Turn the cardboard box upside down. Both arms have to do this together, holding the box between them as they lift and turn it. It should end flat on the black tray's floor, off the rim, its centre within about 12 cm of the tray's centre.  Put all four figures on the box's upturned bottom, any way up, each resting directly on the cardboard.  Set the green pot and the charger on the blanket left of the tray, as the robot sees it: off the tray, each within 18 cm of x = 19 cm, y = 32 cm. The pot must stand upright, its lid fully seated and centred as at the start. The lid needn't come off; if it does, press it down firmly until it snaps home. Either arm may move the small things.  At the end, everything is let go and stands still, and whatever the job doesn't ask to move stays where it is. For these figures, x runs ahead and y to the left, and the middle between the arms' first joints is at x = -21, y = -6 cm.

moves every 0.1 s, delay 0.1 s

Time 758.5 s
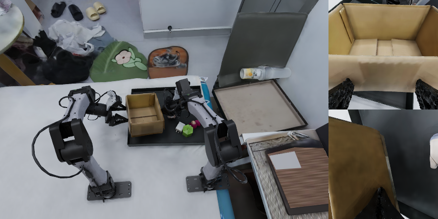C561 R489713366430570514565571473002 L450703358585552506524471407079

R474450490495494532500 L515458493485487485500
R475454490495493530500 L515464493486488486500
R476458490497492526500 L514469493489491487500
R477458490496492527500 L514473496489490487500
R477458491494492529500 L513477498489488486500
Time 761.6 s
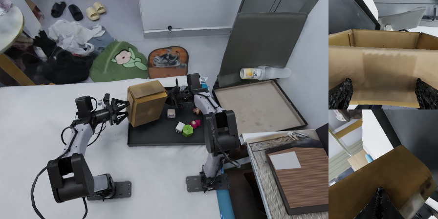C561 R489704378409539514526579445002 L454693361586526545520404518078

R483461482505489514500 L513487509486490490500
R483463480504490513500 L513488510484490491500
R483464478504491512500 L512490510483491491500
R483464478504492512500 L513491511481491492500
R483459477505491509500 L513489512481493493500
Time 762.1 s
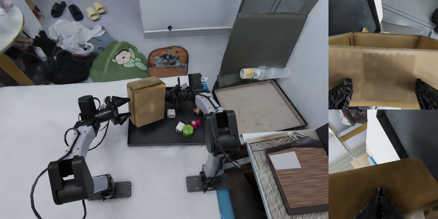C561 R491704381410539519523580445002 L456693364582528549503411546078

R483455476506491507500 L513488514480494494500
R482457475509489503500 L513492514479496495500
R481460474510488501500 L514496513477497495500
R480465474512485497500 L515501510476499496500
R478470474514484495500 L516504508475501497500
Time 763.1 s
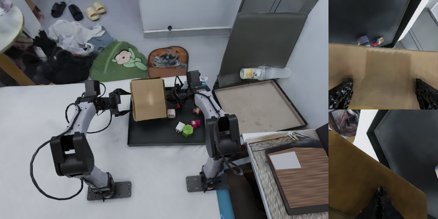C561 R495706382424559527545578456002 L455700373577553536489456589078

R469503479509476491500 L524517496477507501500
R467507481508476492500 L526518496478508501500
R466510482507476493500 L527518495478508502500
R464509488509477496500 L529518496480508503500
R461506495511477500500 L530519496482507504500
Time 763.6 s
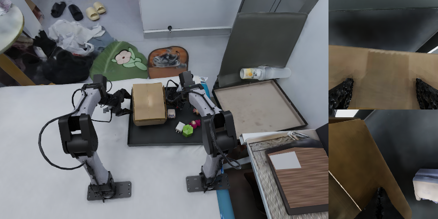C561 R495717381439576522571565471002 L454714376570571512492491599078

R462503494510479504500 L530517496489506501500
R462499493508481508500 L530514496495505498500
R461494493507483511500 L529511496499504495500
R462494492506485512500 L530509498501504493500
R463494492505486512500 L531510499501505492500
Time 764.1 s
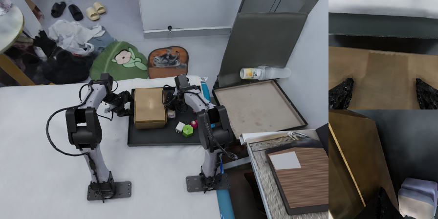C561 R495727380446582518580557479002 L454722376562578502494502600078

R463491492505487512500 L531507500502505492500
R463490492505487513500 L531505500503505491500
R464492491504487513500 L532504499503505491500
R464493491504488513500 L533504499503505490500
R464495490503488513500 L533503499503506490500
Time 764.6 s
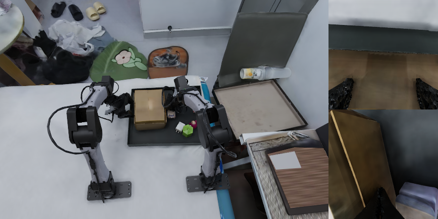C561 R495729381446582519580557482002 L453726376560580502493503600078

R465496490502488512500 L534503499503506489500
R465497490502488512500 L534503499502506489500
R466496489501488512500 L535500499502506488500
R466495489501488512500 L535498499502506488500
R466495489501488512500 L535498499502506488500
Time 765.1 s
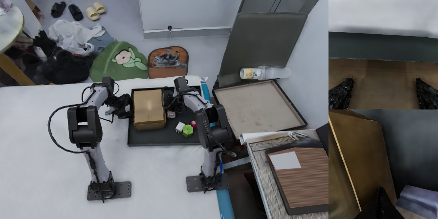C561 R494729381445581520580558483002 L453729376559581502493502600078

R466495489501489512500 L535498499502506488500
R466495488501489512500 L535498499502506488500
R466495488501489512500 L535498499502506488500
R466495488501489512500 L535498499502506488500
R466494488500489511500 L535498499502506488500
R466494488500488511500 L535498499502506488500
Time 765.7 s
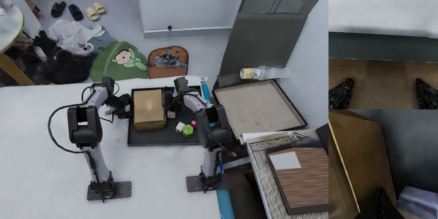C561 R494730381445581521580558484002 L453729376559581502493502600078

R466494488500489511500 L535498499502506488500
R476497491500492508500 L526501500502504492500
R486501494499494504500 L517504501502503496500
R495503496499497500500 L508505502501502499500
R505504498499500496500 L499506502501500503500
R509489496498499499500 L496501502501501503500
R513474495498497502500 L492495502501501503500
R516463496499497502500 L488484501
R517453499502498503500 L484475501
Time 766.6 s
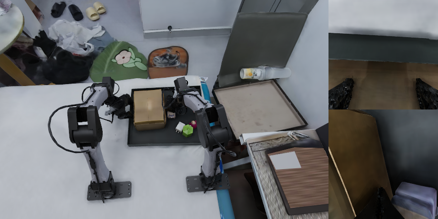C561 R496730380447583517581556483002 L453728376558581502493503600078

R514449499504498495500 L472467500502500502500
R510447497505497488500 L460461498502500502500
R512459500505496483507 L453464495504499504500
R517475499503496481507 L453468492506499506500
R521489497500497480505 L457473489507500507500
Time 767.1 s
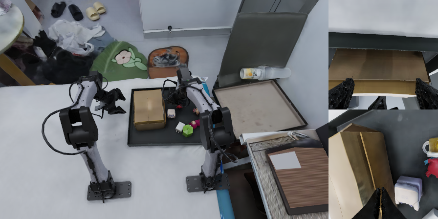C561 R500717383454586520586549486006 L441718378558582505491500600078

R519495496498498484500 L472475491507502506500
R519497499499498484525 L470471494511501508500
R519500502499497483525 L465469494513501510500
R521500504500497481513 L456468493514499511500
R517498503500497485500 L465474494511499509500
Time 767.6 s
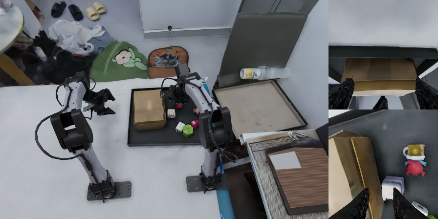C561 R505715384470593521594533487033 L428714375553584511489494599078

R518498503501496484527 L466477491511499510500
R520498504501495483527 L465478489511500512500
R521498507501495480514 L459475487512499513500
R517498504500496485500 L467479489510499511500
R514500507502498486508 L466482486509499512500
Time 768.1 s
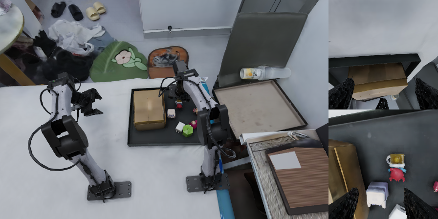C561 R510716387484596522598518491059 L415709373546587520487484598078

R513502510504499487508 L466484484508500513500
R512503515506500486505 L460481481509499515500
R509501513505500489500 L467482486509499513500
R507504510504501492500 L467481484509499514500
R506508506503501494500 L467482483509499515500
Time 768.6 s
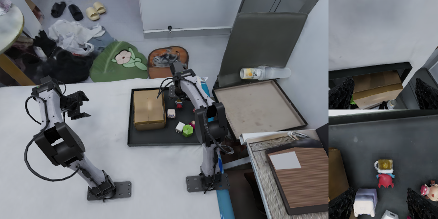C561 R514718389498597523600504492067 L402704368535589528484476596078

R505514503502501495500 L461480480509499517500
R504514500500501496500 L467482485508498515500
R504510500500501497500 L467481485508499516500
R503504502 L467482482508499517500
R503502502 L461480477508498519500
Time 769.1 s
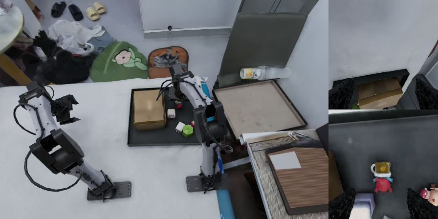C561 R515722390501597524600501491067 L391700361525591533484470594078

R504502501 L467482482507498517500
R504501501 L468480482507499518500
R504501500 L468480480506499519500
R504501500 L463479474506498520500
R504501500 L468481480506498518500
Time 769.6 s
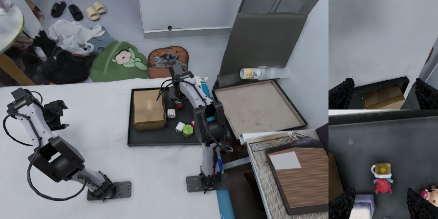C561 R515722390501597525600501491067 L381696352512592537485465592078

R504501500 L469480479505498519500
R504501500 L472481480504499519500
R503501500 L471481478504498519500
L474482482504498517500
L478483485503499516500
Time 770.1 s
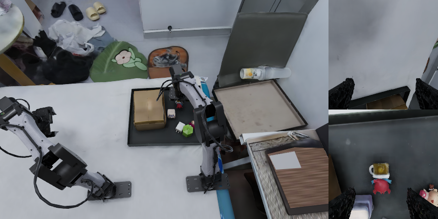C561 R515722390502597525600500491067 L373693343500592539485462591078

L480484488503499516500
L480485487503499515500
L481484488503498515500
L482484490503499514500
L485486494503499513500
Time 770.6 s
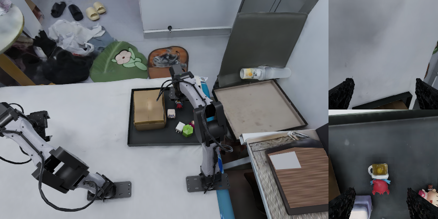C561 R516722390503597525600499491067 L368691337492592538487461591078

L486486494503499513500
L485486493503499513500
L484485491503499513500
L484485492503498513500
L486486494503499512500
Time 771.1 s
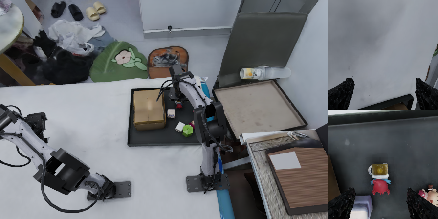C561 R516722390503597525600499491067 L366690335489592538487461591078

L488487497503499512500
L489487498503500511500
L489487499503499511500
L489487499503499511500
L489487499503499511500
L489487499503499511500
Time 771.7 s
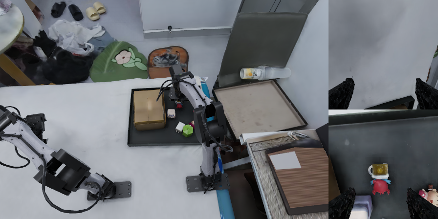C561 R516722390503597525600499491067 L366690334488592537488461591078

L489487499504499510500
L490487500504499510500
L490487500504500510500
L490487500504499510500
L489487500504499511500
L489487499503499511500
L490487499503499510500
L490486500504499510500
L490486500504499510500
L490486500504500510500
L490486500504499510500
L490486500503499510500
L489486499503499510500
L490486500504499510500
L490486500504499510500
L490486500504499510500
L490486500504499510500
L490486500504499510500
L490488500503499509500
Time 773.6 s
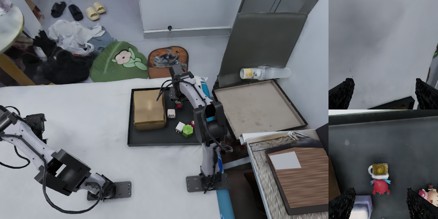C561 R516722390503597525600499491067 L365689334486591538488460591078

L492493500502500507500
L494498500500500504500
R499507502500498500506 L495501500
R497513504500497499506 L496500500
R490523506499495503507 L496500501
